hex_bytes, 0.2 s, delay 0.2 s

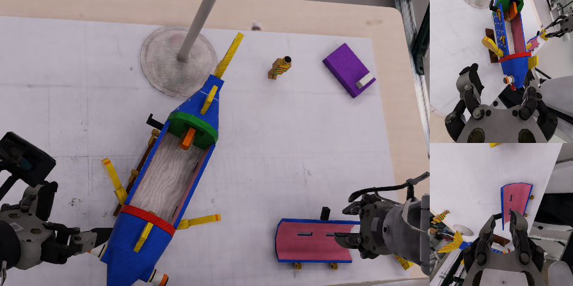R 445 762 108, 0 98 19, 0 19 -98, 32. L 7 697 95, 71 59 39, 70 -52 -49, 89. Camera 852, 26 92 28, 96 -27 0

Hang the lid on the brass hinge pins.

8047FE878800800800BD8800800800800800800408
